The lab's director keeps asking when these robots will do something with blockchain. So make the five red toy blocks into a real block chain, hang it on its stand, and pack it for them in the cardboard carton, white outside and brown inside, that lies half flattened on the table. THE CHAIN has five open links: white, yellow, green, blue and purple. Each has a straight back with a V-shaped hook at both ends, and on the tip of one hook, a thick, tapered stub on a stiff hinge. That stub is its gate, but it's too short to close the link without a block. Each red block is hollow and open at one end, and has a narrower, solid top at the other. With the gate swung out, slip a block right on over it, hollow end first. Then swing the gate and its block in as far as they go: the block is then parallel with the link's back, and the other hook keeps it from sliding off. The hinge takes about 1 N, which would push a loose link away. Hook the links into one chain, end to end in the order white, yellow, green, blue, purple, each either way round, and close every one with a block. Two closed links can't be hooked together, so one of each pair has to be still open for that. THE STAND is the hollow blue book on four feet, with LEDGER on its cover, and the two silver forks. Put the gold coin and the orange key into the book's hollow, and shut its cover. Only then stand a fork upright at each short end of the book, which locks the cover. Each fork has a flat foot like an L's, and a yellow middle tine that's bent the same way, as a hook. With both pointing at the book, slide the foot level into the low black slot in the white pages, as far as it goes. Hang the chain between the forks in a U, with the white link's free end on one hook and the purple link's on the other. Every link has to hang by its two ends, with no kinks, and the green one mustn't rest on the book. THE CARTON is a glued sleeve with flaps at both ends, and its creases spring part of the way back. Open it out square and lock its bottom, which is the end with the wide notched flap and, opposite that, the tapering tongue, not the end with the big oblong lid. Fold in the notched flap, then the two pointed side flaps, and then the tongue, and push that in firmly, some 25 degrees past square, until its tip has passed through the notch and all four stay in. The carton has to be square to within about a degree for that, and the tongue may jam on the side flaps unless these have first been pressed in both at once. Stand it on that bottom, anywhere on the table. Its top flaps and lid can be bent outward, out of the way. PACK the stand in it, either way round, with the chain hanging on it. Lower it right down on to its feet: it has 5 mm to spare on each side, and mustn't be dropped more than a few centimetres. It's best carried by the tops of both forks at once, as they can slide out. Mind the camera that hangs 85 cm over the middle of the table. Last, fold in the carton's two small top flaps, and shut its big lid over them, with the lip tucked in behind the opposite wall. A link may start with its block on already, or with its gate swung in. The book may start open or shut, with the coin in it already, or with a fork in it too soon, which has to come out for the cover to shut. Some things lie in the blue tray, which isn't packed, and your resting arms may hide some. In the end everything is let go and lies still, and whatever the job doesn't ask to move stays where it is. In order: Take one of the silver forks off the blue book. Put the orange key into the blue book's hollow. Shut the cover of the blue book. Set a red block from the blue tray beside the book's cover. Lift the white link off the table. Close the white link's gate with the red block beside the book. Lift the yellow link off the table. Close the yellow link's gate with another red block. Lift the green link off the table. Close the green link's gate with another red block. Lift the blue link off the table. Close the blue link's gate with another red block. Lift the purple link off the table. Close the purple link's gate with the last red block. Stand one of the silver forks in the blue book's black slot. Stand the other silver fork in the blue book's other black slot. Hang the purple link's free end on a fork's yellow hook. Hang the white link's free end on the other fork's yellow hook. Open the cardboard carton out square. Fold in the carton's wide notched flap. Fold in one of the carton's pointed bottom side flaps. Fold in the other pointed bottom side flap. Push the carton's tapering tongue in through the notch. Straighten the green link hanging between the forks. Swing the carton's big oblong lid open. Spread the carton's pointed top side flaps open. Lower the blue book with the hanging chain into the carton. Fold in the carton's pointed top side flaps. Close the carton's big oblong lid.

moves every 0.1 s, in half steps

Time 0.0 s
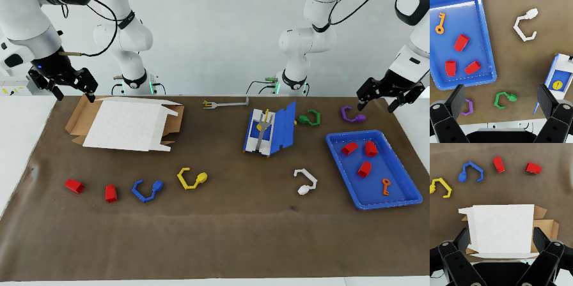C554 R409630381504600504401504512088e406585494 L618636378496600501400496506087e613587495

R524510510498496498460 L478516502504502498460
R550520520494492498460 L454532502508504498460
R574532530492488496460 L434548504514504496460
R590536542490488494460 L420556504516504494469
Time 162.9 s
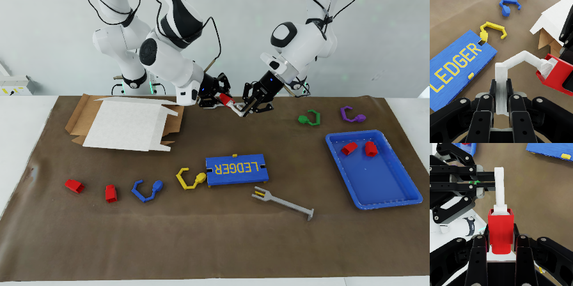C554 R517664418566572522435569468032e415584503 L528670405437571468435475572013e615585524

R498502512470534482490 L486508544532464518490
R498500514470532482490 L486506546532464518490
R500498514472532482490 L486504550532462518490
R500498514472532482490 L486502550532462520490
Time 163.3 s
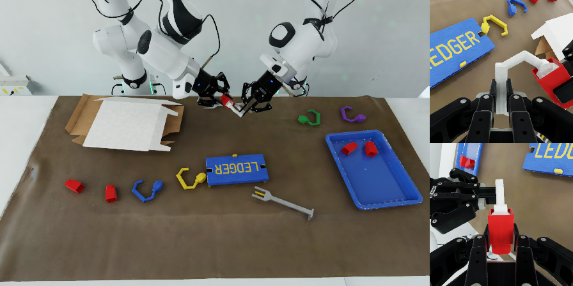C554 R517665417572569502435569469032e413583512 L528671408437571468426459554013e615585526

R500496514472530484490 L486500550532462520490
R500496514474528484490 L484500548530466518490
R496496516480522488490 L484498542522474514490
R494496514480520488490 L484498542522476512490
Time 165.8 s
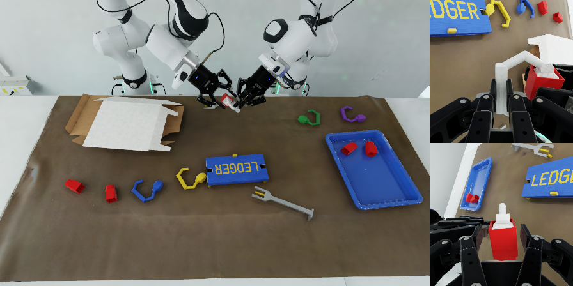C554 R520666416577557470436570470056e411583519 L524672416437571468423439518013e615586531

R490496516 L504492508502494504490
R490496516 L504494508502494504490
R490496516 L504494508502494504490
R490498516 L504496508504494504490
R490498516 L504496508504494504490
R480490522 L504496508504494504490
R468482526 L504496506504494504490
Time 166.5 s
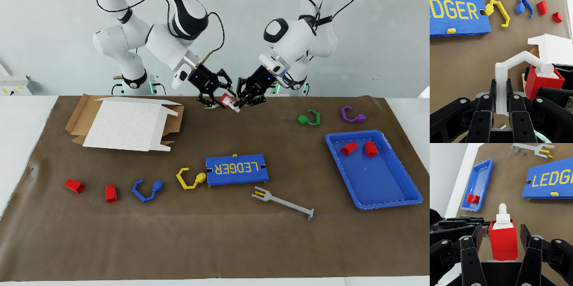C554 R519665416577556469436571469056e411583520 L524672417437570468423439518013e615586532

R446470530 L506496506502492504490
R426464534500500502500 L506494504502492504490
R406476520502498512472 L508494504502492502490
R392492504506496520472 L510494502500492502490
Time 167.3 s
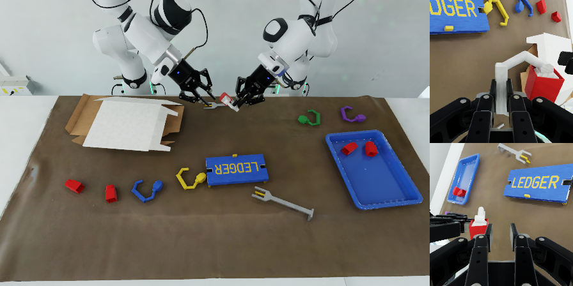C554 R501663412569567473428560465028e407584528 L523672417436570469423438518013e615586532

R450568434512492532500 L512496500500494502490
R456570424514490532500 L512496500500494502490
R470558436512492524500 L512496498500494502490
R468558434512492524500 L508496496498500502490
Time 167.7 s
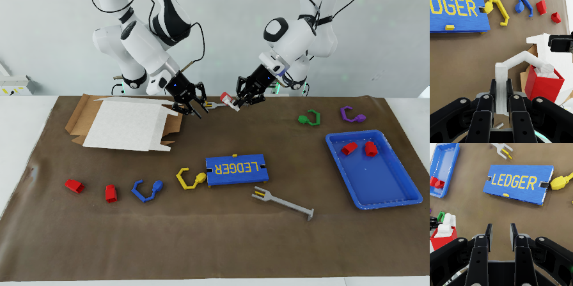C554 R495670404560577478422550463028e411583519 L523672418436570468424438517013e616586533

R464560432512492526500 L506496494496508502490
R458562426514490530500 L502498492494514502490
R466552440512494524500 L500498492494514500490
R466554436514494524500 L496498492494520502490
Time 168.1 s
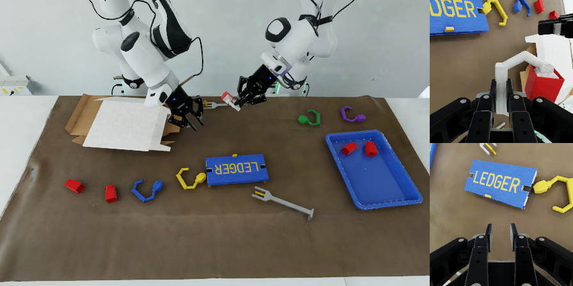C554 R490676395551585483418542461028e413583508 L524672418435569469424438520013e616587532

R462558434514492528500 L492498490492526502490
R456562428514490530500 L488498488490532502490
R464552440512492524500 L488496484492526502490
R462556436514492524500 L486496478490526504490
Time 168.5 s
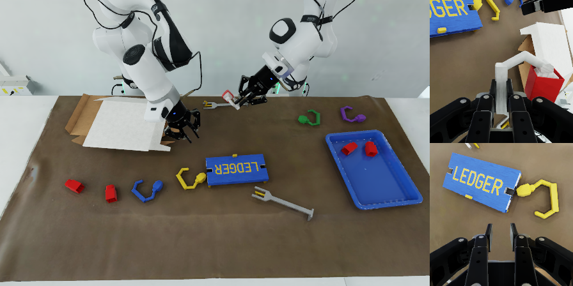C554 R486682386541591489416533458028e415585496 L524671419431568475428438531013e618586532

R458560434514492526500 L482500476490530504490
R452562426516490530500 L480502474488534504490
R460552440514494524500 L482506470492528502490
R460556436514494524500 L480510466492528502490
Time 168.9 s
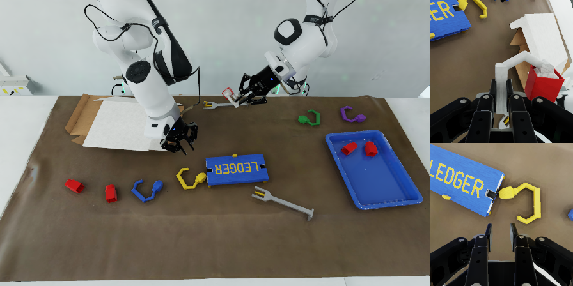C554 R481689378530595495415525454028e416589484 L524670420426565482435438544013e618586530

R456560432514492528500 L478512464490532504490
R452560430514492530500 L478514462488534504490
R452562424514490530500 L478514458484540506490
R454564422514490530500 L478514458482544508490
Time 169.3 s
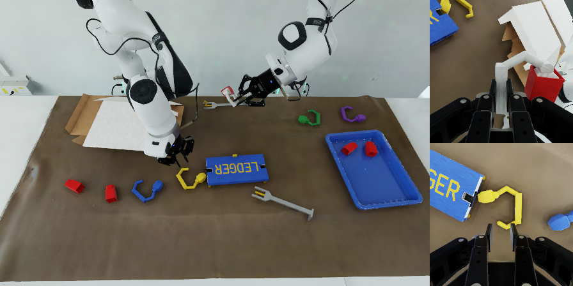C554 R476695369519598502415517450028e418595473 L522669419422562491445440558013e617585525

R466552442512494524500 L480514458486534506490
R478538462508498516500 L480514456486536508490
R486524480506502512500 L478514458482540510490
R484514494504502510500 L478516458480546514490
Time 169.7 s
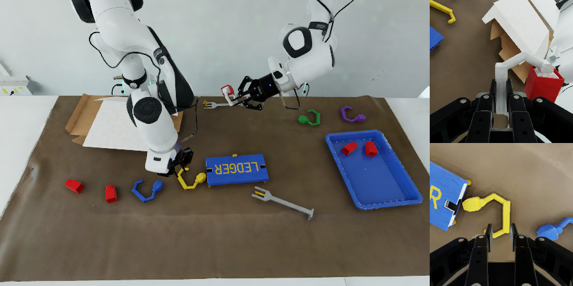C554 R474700363514599505416515448028e419600465 L520669419418558502461442572013e616585519

R482510500502502510500 L480518452478546514490
R480510500502502510500 L480520450476546516490
R480512502502502510500 L478522448476546518490
R480512502502502510500 L478522450476546520490
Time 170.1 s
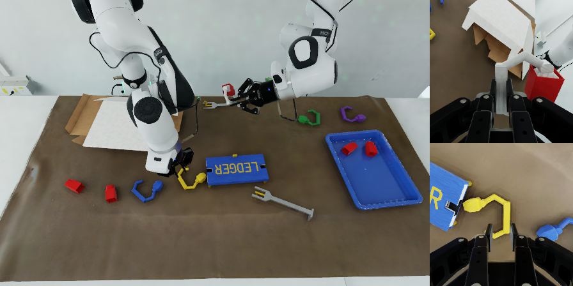C554 R475699362514599505416515448028e420601465 L518668418415551515484449584013e612585510

R480512502502502510500 L480524448476546522490
R480512502502502510500 L482524448476544524490
R478512502502502510500 L484526446476542526490
R484512502502502508500 L486526446476542528490
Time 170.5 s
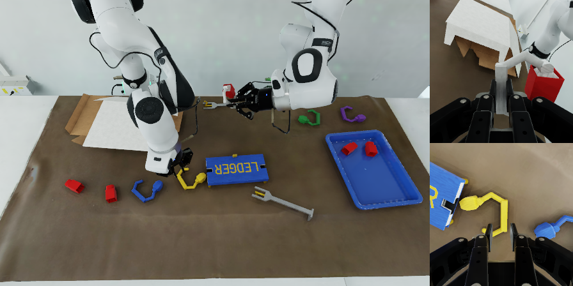C554 R473700363511599505415513449028e420601465 L516667416414542529511459591013e608586499

R490510500 L488528446476540530490
R494508500 L490528446476538532490
R494508500 L490528446476538532490
R494508500 L490530448476536534490
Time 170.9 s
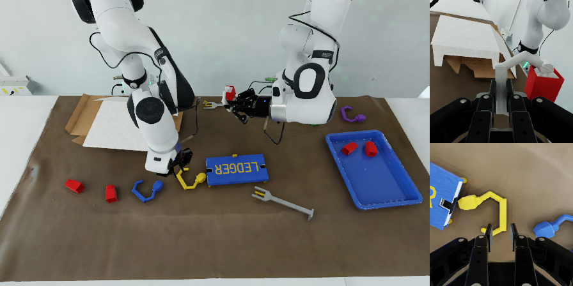C554 R473700363511599505415512449028e420601465 L514666415416533542534474590013e603589488

R494508500 L492530448476536536490
R496508498 L492530448478534538490
R498506498 L492532448478534540490
L492532450480532540490
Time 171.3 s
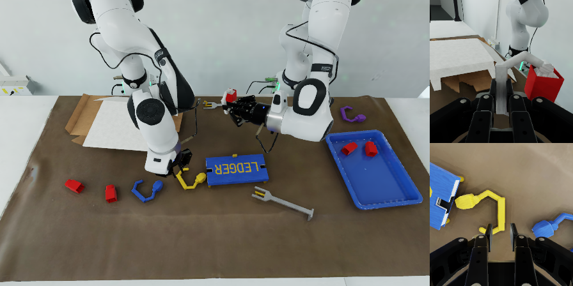C554 R472701363510599506415511449028e420601465 L512666413419523553553492584013e599594478

L490534450480530538490
L490534454484526534490
L492534456486524532490
L498534460492516522490
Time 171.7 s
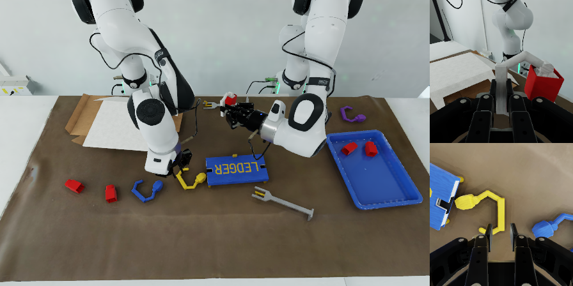C554 R472701363510599506415511449028e420601464 L510666411424516562564508576013e596600469

L502534462496508514490
L506532466498504510490
L506530470500502508490
L508528472
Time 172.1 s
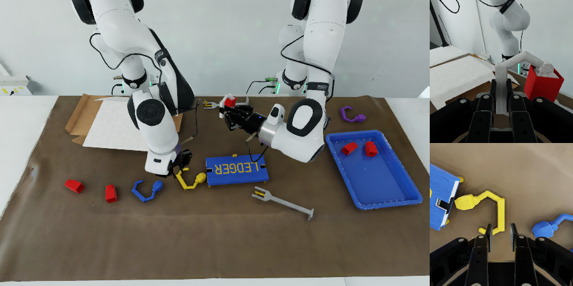C554 R472701363510599506415511449028e420601464 L510666410425515564566511574013e595603466

L506530474
L506532474
L506532474
L506534472
L508534472
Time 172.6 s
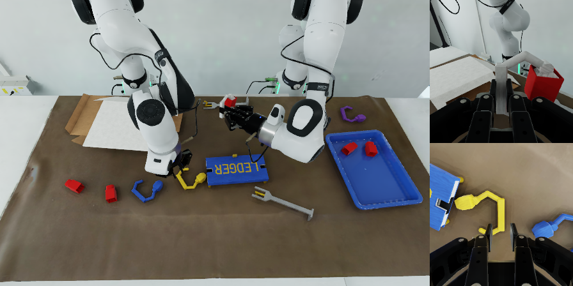C554 R472701363510599506415511449028e420601464 L510666409425514564566512574013e595603466

L506532476
L504530480
L502526482
L502526482
